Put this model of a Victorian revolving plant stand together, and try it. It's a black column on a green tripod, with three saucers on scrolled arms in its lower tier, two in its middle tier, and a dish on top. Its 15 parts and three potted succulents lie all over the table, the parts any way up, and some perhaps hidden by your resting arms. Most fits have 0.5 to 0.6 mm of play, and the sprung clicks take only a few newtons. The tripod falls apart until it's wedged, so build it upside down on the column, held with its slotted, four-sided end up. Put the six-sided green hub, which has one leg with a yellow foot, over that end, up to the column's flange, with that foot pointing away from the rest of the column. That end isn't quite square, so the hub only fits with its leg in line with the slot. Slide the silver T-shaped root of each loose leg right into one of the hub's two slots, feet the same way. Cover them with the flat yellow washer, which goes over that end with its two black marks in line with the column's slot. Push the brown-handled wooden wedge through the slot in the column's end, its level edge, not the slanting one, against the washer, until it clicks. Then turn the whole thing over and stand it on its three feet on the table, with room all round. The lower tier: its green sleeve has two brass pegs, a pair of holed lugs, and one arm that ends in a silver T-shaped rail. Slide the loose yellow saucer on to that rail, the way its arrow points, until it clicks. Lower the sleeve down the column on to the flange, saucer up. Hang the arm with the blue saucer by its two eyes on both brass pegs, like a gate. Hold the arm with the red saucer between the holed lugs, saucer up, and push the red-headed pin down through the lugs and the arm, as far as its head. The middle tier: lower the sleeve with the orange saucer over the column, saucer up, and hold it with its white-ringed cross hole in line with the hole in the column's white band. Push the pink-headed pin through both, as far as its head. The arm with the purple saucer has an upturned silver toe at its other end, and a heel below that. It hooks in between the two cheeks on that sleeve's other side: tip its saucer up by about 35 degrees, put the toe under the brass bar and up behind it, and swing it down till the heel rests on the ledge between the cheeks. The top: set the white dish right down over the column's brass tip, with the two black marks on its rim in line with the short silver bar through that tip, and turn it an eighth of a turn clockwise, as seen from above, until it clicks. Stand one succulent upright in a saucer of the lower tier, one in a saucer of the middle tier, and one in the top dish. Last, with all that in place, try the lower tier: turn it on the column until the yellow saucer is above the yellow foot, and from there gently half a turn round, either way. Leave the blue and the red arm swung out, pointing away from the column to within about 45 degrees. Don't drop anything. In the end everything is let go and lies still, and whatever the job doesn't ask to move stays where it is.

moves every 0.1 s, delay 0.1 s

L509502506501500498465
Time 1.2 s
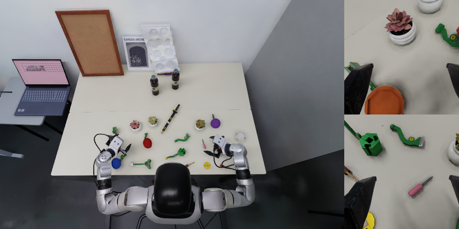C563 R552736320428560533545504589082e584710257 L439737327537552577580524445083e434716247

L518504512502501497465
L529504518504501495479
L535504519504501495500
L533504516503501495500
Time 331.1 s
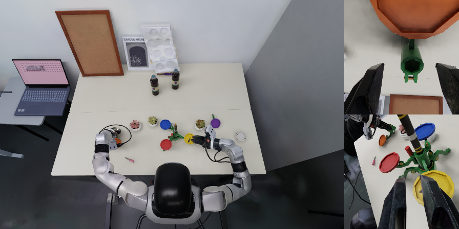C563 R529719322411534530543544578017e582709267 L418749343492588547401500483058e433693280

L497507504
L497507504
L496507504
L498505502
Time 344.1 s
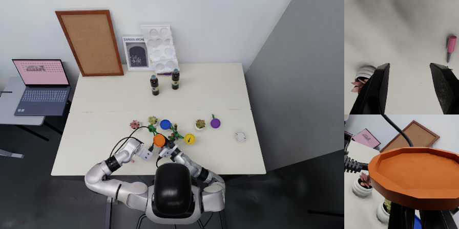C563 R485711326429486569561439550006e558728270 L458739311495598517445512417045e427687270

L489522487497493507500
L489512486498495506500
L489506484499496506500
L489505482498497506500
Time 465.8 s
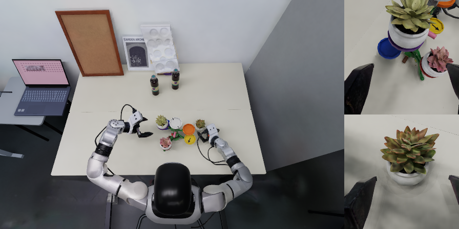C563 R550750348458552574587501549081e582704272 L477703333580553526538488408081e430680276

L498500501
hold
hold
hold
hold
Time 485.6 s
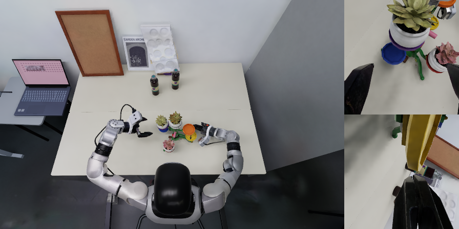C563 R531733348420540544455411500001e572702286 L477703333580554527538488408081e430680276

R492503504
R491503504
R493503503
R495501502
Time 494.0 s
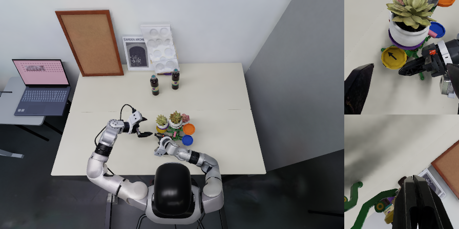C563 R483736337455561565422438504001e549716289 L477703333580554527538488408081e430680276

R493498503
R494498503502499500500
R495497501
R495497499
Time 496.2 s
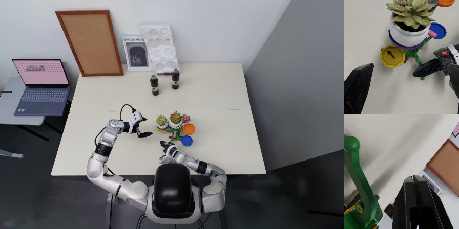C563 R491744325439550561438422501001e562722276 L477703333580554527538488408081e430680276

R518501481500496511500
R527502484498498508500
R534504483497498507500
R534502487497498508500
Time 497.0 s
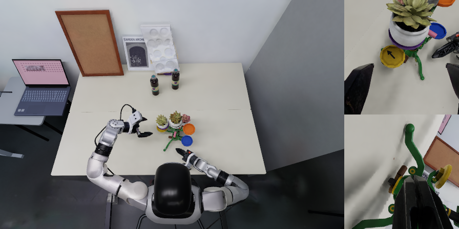C563 R511746317429540558450413499001e581713263 L477703333580554527538488408081e430680276

R539503511495501505500
R537501519495501506500
R534499525495501507500
R533497530495502508500
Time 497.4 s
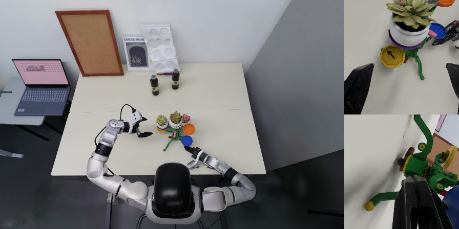C563 R523745322425537555456410500001e584707263 L477703333580554527538488408081e430680276

R531490533496503513500
R527482537496503518500
R514477529496500520500
R505476520496498518500
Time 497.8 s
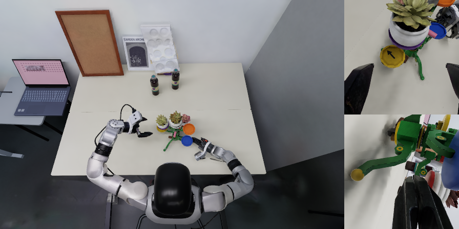C563 R530739335419523554474404501001e582706271 L477703333580554527538488408081e430680276

R497482509496497515500
R495488506497498511500
R499494504497500507500
R499497505498502504500
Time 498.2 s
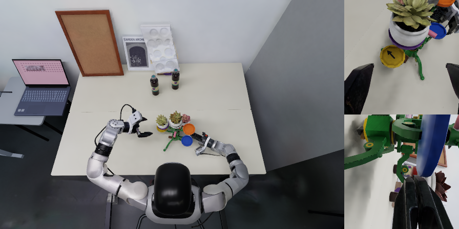C563 R527734337414513548486401502001e579706276 L477703333580554527538488408081e430680276

R499499507499503502500
R498500508
R498500509
R500500509499503500500
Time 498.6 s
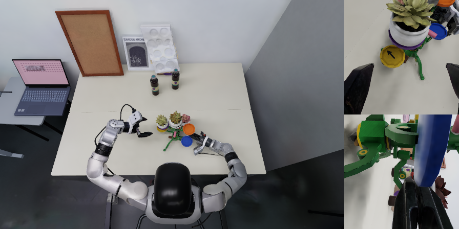C563 R524734337413511547489401503001e578707277 L477703333580554527538488408081e430680276

R499500509
R502500508499503500500
R504500506499503501500
R506500505499503501500
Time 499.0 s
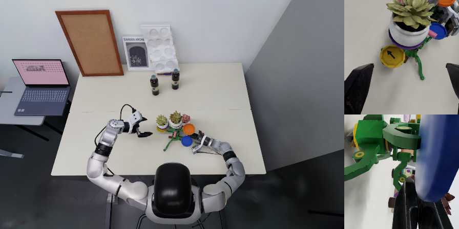C563 R523734339413512547488401503001e576708279 L477703333580554527538488408081e430680276

R506499505500503501500
R506499504500503501500
R505499504
R504499503
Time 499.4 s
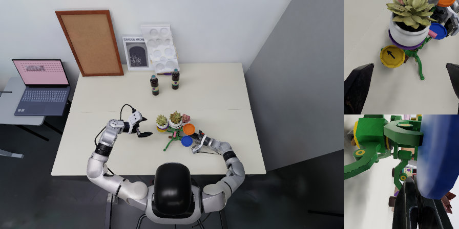C563 R523734339413512548488401503001e576708279 L477703333580554527538488408081e430680276

R504500502
R503500501
R502500501
hold
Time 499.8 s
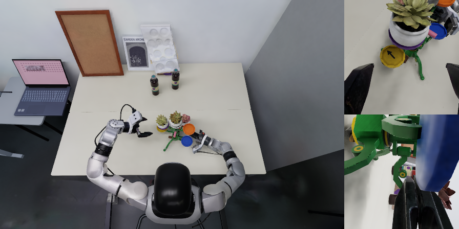C563 R524734340414511549489401504001e576708278 L477703333580554527538488408081e430680276

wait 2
R502499498
R503497496500500499500
R503496493
R501496491
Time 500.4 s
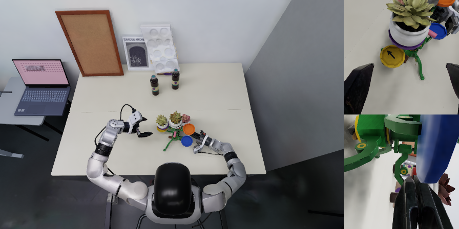C563 R525734339414513550488401504001e577707277 L477703333580554527538488408081e430680276

R500498489
R500498487
R498497485
R497496484
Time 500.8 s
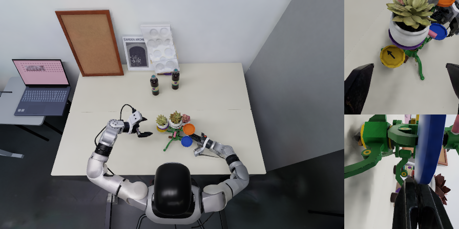C563 R526734334414513550488401505001e580707273 L477703333580554527538488408081e430680276

R495496484502499503500
R494496484503500504500
R494496485502501502500
R493497485501501500500
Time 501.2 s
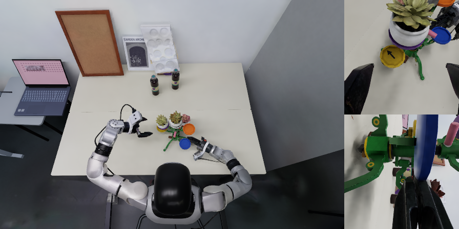C563 R525734329415510551491401504001e582707269 L477703333580554527538488408081e430680276

R492497487499502500500
R492497490
R493497492499502501500
R493498493499502502500
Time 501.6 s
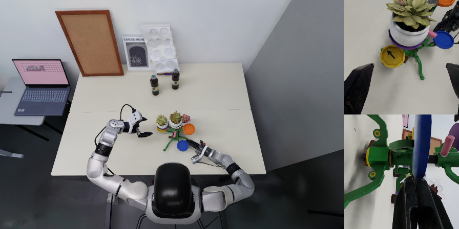C563 R523733326416511553491401505001e584707265 L477703333580554527538488408081e430680276

R493499493499503503500
R492498493499503504500
R493498495499501503500
R494498496
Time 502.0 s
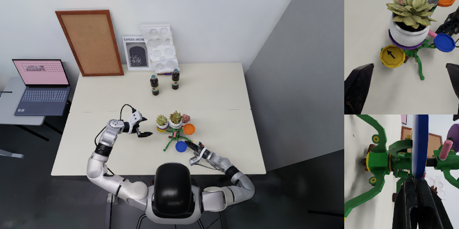C563 R521733324418509557494400507001e584708263 L477703333580554527538488408081e430680276

R495499496499500502500
R495499496
R496499497
R497499497
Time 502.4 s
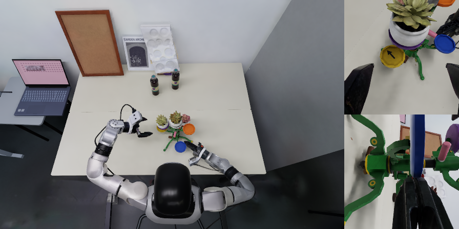C563 R521733324418509557495400508001e584708262 L477703333580554527538488408081e430680276

R497499497
R497499497
R498500498
R499501498
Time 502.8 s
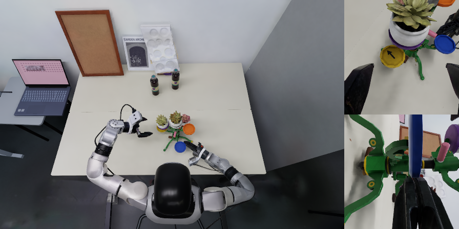C563 R521733324418508557496400508001e584709262 L477703333580554527538488408081e430680276

hold
hold
hold
hold
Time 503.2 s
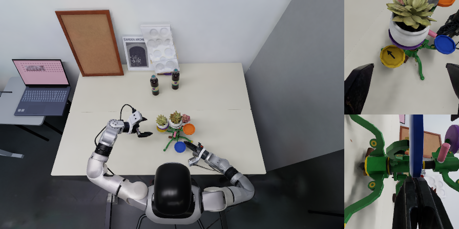C563 R521733323418508557496400508001e584709262 L477703333580554527538488408081e430680276

R504500498502498498500
R508500497502497497500
R516500494501497495500
R523499494500498494500
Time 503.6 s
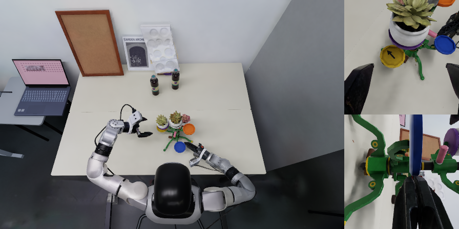C563 R522733322417509555494400506001e585707262 L477703333580554527538488408081e430680276

R526497493498499491500
R522495493497499491500
R516494494497500492500
R513495496497500494500
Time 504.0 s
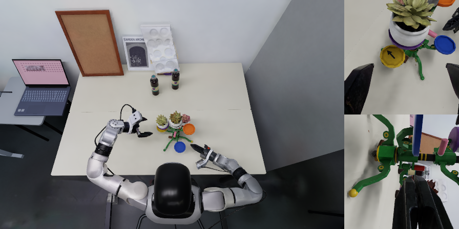C563 R531732319418521553481402509001e588698259 L477703333580554527538488408081e430680276

R512496497497500494500
R510496498497500495500
R509497498498501496500
R509497499498501496500
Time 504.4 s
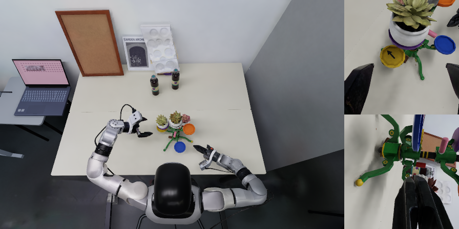C563 R533731317419527551475404511001e589693258 L477703333580554527538488408081e430680276

R510497499498501496500
R510497499498501496500
R507498500499501497500
R504499501
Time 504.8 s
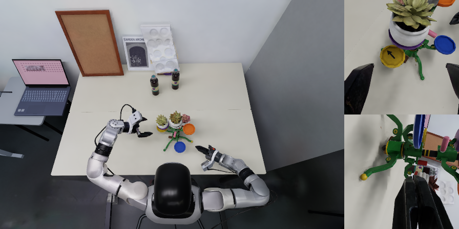C563 R536730316420532551471405513001e590689257 L477703333580554527538488408081e430680276

R503499502
R504500503
R504500503
R504500503
R503500503
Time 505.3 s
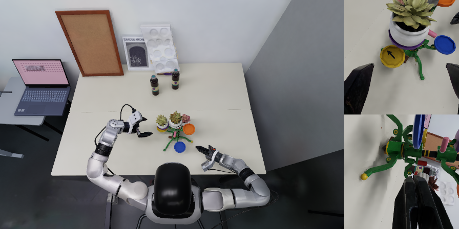C563 R536730316420532550471405513001e590689257 L477703333580554527538488408081e430680276

R502500502
hold
hold
hold
R501500500500500500540
